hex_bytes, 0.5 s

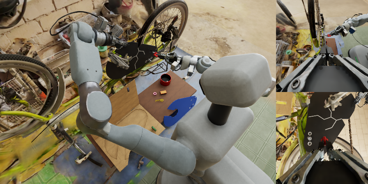R 121 824 816, -95 0 32, 0 -100 0, 7. L -58 664 735, 58 64 50, 65 -1 -76, 3. Camera 1436, 0 84 55, 100 0 0

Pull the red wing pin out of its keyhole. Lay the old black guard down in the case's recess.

61B7495F780C91780BFFF800800800800800800FFF
